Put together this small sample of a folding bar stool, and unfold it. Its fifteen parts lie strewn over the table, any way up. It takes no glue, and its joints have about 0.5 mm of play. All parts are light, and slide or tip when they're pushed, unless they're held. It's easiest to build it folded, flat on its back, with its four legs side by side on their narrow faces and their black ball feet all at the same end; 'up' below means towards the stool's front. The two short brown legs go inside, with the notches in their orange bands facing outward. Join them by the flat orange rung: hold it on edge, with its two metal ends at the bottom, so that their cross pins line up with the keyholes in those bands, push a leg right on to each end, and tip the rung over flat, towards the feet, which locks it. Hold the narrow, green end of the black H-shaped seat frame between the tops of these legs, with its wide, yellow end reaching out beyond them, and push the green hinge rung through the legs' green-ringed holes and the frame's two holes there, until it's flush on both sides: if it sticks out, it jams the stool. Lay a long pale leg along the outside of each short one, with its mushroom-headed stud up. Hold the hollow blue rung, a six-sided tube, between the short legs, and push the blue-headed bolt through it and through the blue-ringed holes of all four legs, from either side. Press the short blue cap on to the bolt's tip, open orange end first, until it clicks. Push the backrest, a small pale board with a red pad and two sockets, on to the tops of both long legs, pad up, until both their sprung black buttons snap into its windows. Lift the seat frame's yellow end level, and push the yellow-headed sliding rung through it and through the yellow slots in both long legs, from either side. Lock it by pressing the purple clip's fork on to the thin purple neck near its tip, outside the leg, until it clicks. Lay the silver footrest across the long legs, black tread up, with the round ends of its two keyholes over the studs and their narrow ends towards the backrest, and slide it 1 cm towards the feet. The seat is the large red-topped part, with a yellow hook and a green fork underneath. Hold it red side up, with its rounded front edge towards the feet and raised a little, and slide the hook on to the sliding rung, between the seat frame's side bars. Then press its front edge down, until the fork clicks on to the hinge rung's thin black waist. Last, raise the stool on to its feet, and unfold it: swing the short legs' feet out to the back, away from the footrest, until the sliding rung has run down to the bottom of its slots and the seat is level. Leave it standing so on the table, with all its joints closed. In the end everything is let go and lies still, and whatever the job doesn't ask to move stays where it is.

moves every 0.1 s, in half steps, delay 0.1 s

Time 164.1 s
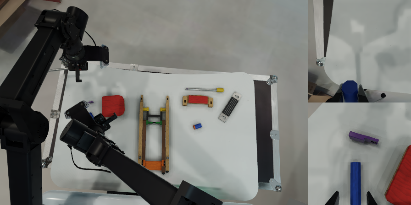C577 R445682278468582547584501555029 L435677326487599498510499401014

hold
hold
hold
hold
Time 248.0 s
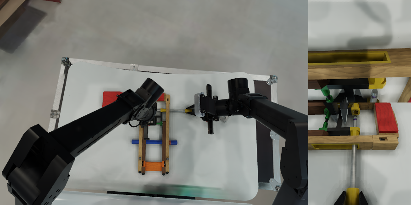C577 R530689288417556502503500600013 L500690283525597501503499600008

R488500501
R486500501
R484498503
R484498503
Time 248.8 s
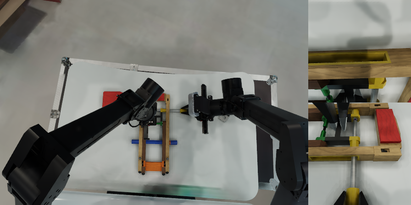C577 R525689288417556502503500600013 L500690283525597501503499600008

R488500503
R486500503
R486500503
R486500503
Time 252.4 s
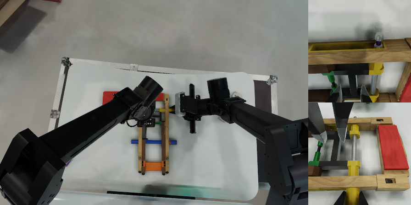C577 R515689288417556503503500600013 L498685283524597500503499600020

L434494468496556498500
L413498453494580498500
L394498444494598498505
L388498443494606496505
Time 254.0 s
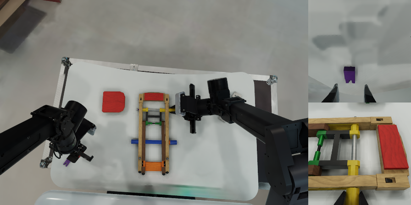C577 R515689288417556503503500600013 L429683249480593468585500448026

hold
hold
L498500496
L498500496
L498500496
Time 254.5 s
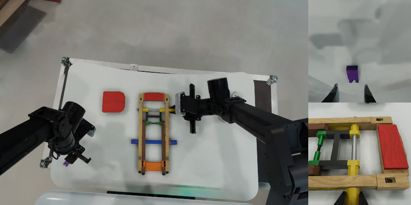C577 R515689288417556503503500600013 L428683249480593469583500445026

hold
hold
hold
L498506498
L496514496
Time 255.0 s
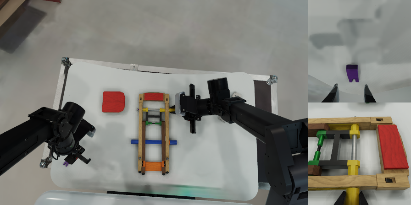C577 R515689288417556503503500600013 L428683248479593469583500444026

L494522494
L494526494
L496522494
L498520498
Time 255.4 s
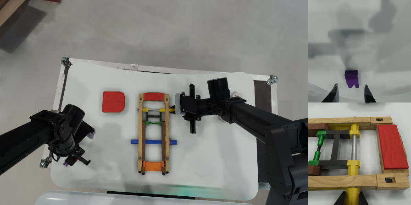C577 R515689288417556503503500600013 L427687247479593469583500444026

L498516498
L496516496
L496516496
L498516496
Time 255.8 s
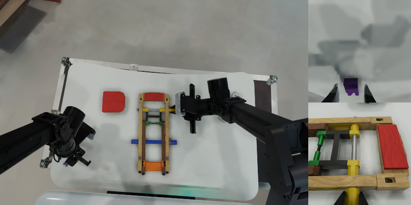C577 R515689288417556503503500600013 L426689246480593469583500444026

L500510498
L500504498
L500502500
hold
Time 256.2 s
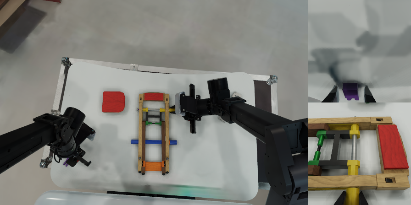C577 R515689288417556503503500600013 L426691246480593470583500444026

L500502500498502500474
L500502500498502500474
L500502500500500500486
L500502498500500500487
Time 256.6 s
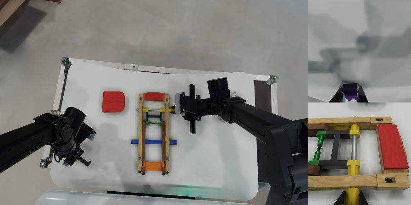C577 R515689288417556503503500600013 L426691246479593469583500444014

L500502498500500500487
L500502500500500500487
L500492500
L500482500
L502470498
L502462498
L521470513505508486490
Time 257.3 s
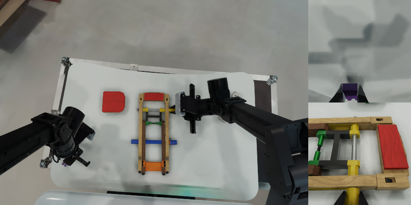C577 R515689288417556503503500600013 L426688246479593470582500443014

L538478526512514473490
L573482550525526448490
L599480570534536432490
L617478583539544421490
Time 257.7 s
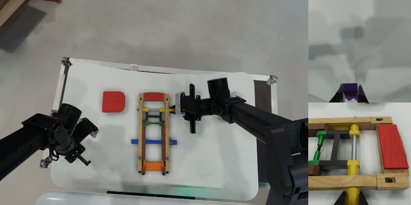C577 R515689288417556503503500600013 L434684252496598481575490435014

L622476587541548417490
L624472589545548415490
L626468590547548415490
L626466590547548415490
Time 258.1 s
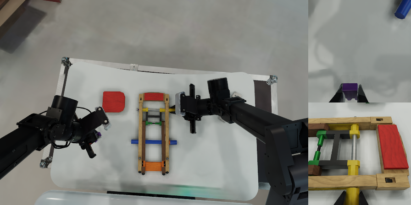C577 R515689288417556503503500600013 L455682267542591499546478414014

L626462590549548413490
L619458585547546417490
L613456579545544419490
L586462557534534438490
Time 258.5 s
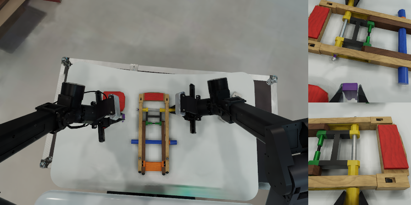C577 R515689288417556503503500600013 L476679282580559502512487402014

L558470536525524454490
L529488518514514475490
L514506507509508485490
L506510502505504492490
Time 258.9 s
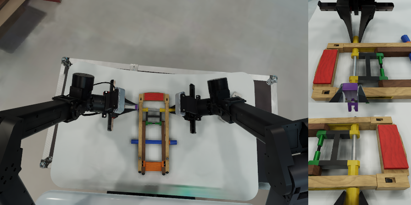C577 R515689288417556503503500600013 L485678289592540498498498400014

L506508502504504494490
L506496502504504494490
L506490502504502494490
L504490502502502494490
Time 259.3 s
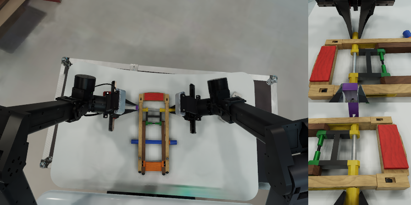C577 R515689288417556503503500600013 L485681289592539498498499400014

L504490502502502494490
L504490500
L504488500
L504490500
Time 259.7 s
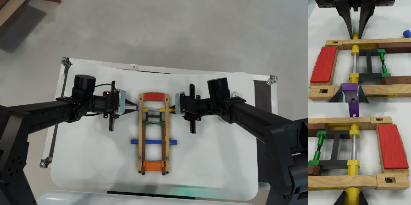C577 R515689288417556503503500600013 L485681289592538498498500400014

L502492500
L502494502
L502496502
L500496502
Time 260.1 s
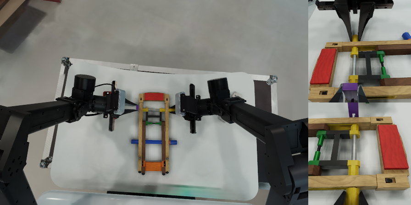C577 R515689288417556503503500600013 L486680289593537497497500400014

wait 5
L500504500
L498506502
L498508502
L498510500
L500512498
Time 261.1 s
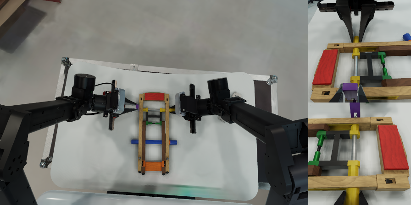C577 R515689288417556503503500600013 L486680289593536497497500400014

L500512500
L498512500
L498510500
L500506500
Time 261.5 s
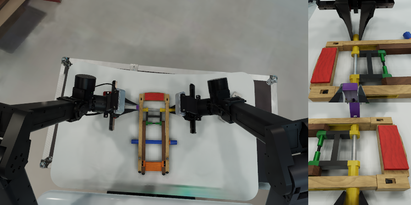C577 R515689288417556503503500600013 L486681289593536497497500400014

L500506500
L500506500
L500506500
L500504500
L498504500
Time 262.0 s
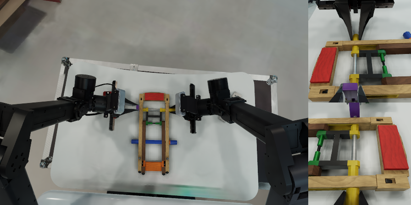C577 R515689288417556503503500600013 L486681289593536497497500400014

L498504500
hold
hold
hold
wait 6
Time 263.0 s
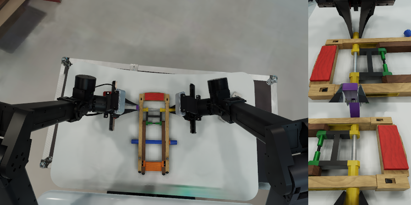C577 R515689288417556503503500600013 L486682289593537497497500400014

hold
L500500500
L500502500
L500504500
L500506500
L500508500
L500510500500502502490
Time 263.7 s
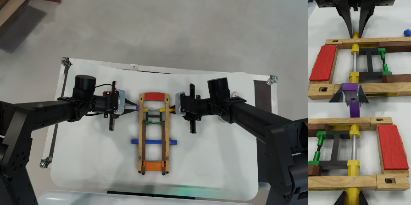C577 R515689288417556503503500600013 L486682289593536497497500400014

L500508500
L500506498
hold
hold
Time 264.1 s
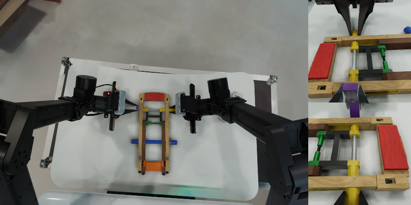C577 R515689288417556503503500600013 L485683289593537496496500400014

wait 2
R500500500500500500514 L500502500498500500514
R500500500500500500513 L500502500498500500514
R506492500500500500511 L490490501498500500512
R512484499 L478476501
R520472499 L470466502
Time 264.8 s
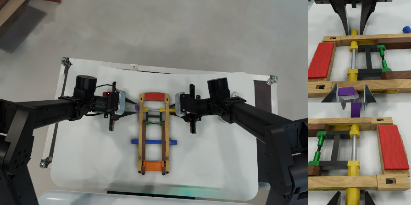C577 R515689288417556502503500600025 L485683289593537496496499400027

R526462500 L470462502
R532468498504494498500 L484472499
R536478500503488492500 L496482496
R562488498511472477506 L502486498
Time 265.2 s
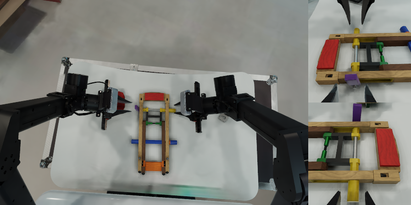C577 R519684289418557501501499600025 L480680289592539497497499400027

R586498499516458463506 L504486500
R616508493521442449510 L504486500
R633514486522434441507 L504486500
R643510487524428436509 L502488500
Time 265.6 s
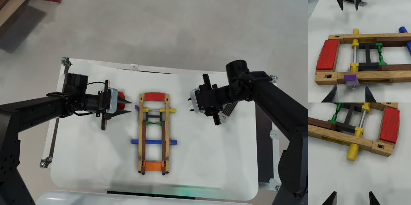C577 R535681292433574491473488596035 L480679289592538496497499400027

R644506489522426437505 L502494500
R636504492520428441505
R630502492520432443500
R602502494515450455500
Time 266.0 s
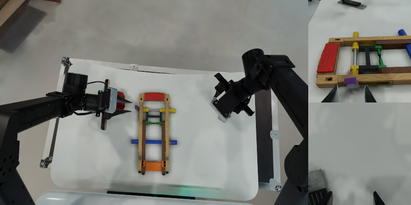C577 R559682293469594484433490573043 L480678289593537496496499400027

R574496497512464467500
R540496500505480482500
R522496497501490490500
R514494495500498494500
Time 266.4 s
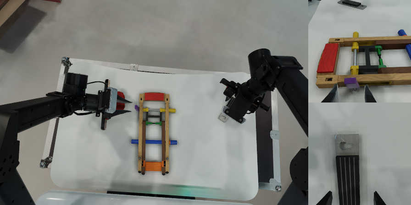C577 R569683293488598487418497558043 L480678289593537496496499400027

R512494493
R512494493
R512496493
R510496493
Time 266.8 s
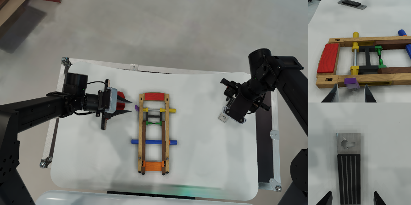C577 R570682293489599487418498557043 L480678289593537496496499400027

R506498496
hold
hold
hold
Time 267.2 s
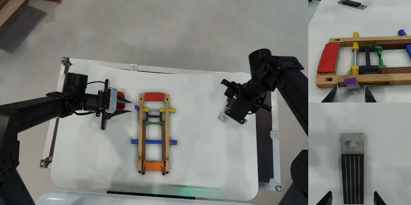C577 R571682292490599487418499557043 L480678289593537496496499400027

hold
R498508500
R498516498
R498526498
R500530498
R500528500
R500526500
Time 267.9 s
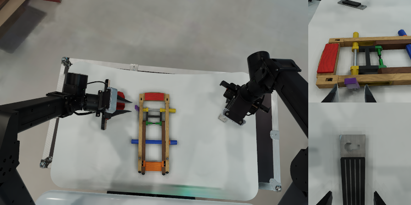C577 R571685292490599487418499557043 L480678289593537496496499400027

R498524500
R498524498
R500524498
R500522498
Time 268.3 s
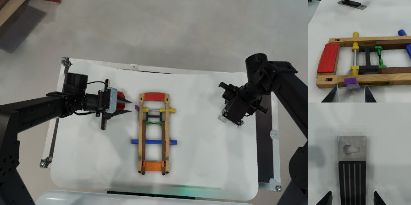C577 R570688292490599487418499557043 L480678289593537496496499400027

R500516498
R500512498
R500510500
R500508500
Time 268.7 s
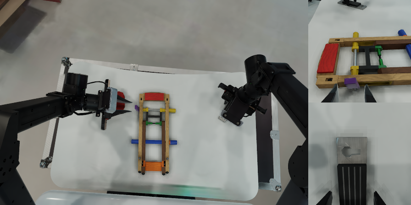C577 R570689292490599487418499557043 L480678289593537496496499400027

R500508498
R500508500
R500506500
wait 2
R500500500498500500460
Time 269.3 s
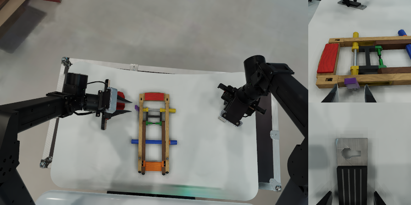C577 R570690291490599487418499557043 L480678289593537496496499400027

R500500500498500500460
R500500498498500500470
R500500496500500500472
R500500498500500500472
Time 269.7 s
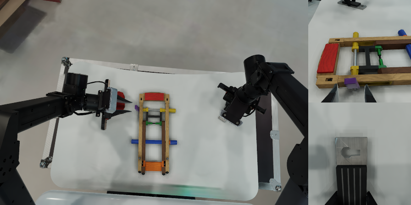C577 R570690292490599487418499557029 L480678289593537496496499400027

R500500498500500500472
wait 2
R500490498
R500482498
R500470498
R500460504
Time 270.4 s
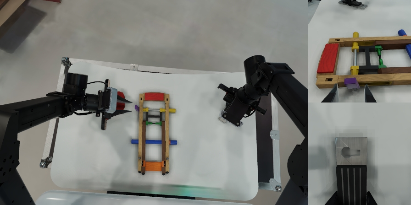C577 R570690291490598485418500557029 L480678289593537496496499400027

R482466495502508500490
R465476484502514500490
R428484462502526500490
R403484454504536502490
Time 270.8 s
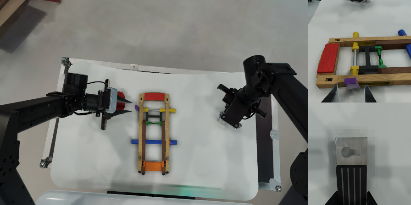C577 R567685287490598485421502562029 L480678289593537496496499400027

R383482447504546504490
R378484445506550506490
R376484444504552506490
R374484444504554506490
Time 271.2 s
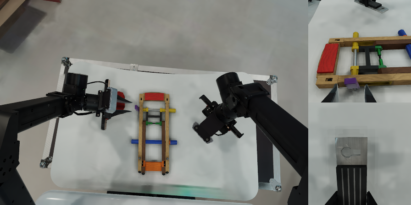C577 R547683274488599488439502579029 L480678289593537496496499400027

R374482442504554506490
R374482440504556506490
R374482440502556506490
R374484442502556506490
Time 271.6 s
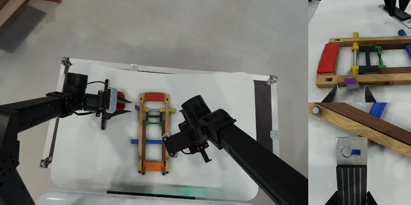C577 R525681261486599493465502594029 L480678289593537496496499400027

R382484443502552506490
R388484447502550506490
R418488465502540504490
R439492480504530504490
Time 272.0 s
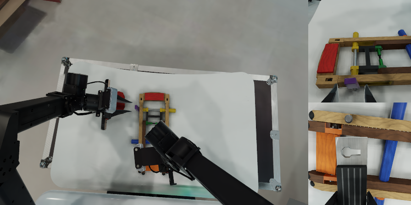C577 R505679248485599497492501600029 L480678289593537496496499400027

R468508496502516504490
R482520505502508504490
R487520509502502506490
R490518507
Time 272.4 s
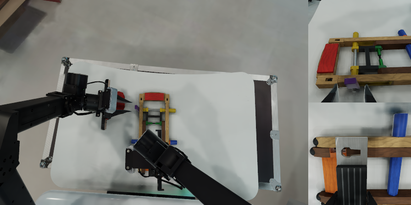C577 R501681246485599499501501600029 L480678289593537496496499400027

R489508509
R488502507
R488498507
R488498507
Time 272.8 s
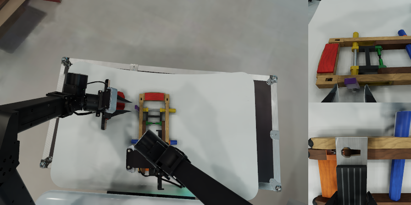C577 R501683246484599500502501600029 L480678289593537496496499400027

R488498507
R488498505
R490496505
R492496502
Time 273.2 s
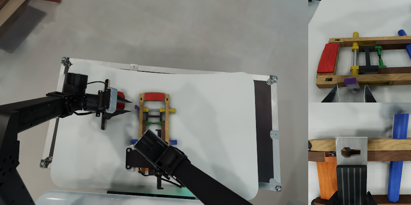C577 R500683247484599500502500600029 L480678289593537496496499400027

R494498500
hold
hold
hold
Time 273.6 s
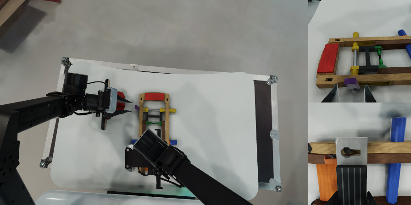C577 R499683247483598500502500600029 L480678289593537496496499400027

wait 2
R498502500
R498506500
R498510502
R500512500
R500512500
R502512500
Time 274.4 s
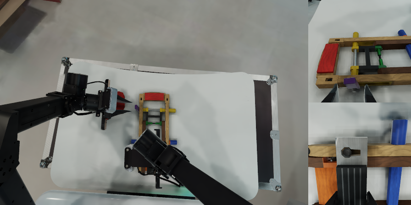C577 R499684247482598500502500600029 L480678289593537496496499400027

R502512502
R502506502
R502504502
R502502502
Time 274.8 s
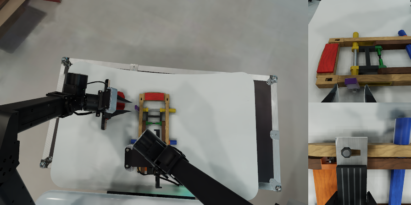C577 R499686247482598500502500600029 L480678289593537496496499400027

R502502502
R504500502
R504500500
R502500502502500498514
R502500502502500498507
R502500500502502498505
R502502498
